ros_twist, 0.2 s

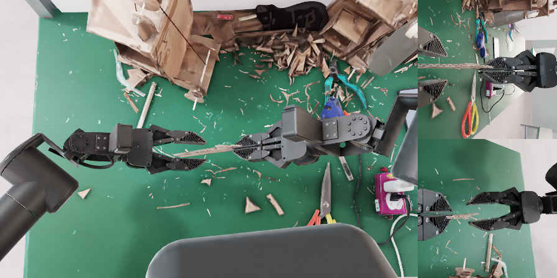R 278 -34 176, 1 75 -66, 100 -6 -6, 4. L 276 49 136, 0 -94 -33, -100 0 0, 35. Camera 155 32 870, 20 0 -98, -1 -100 0

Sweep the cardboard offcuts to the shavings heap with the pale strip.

right_twist: {linear: {x: 0.001, y: 0.004, z: 0.002}, angular: {x: 0.00, y: -0.29, z: 0.25}}
right_gripper: {position: 0.000}
left_twist: {linear: {x: 0.001, y: -0.009, z: 0.014}, angular: {x: -0.08, y: 0.00, z: 0.00}}
left_gripper: {position: 0.030}
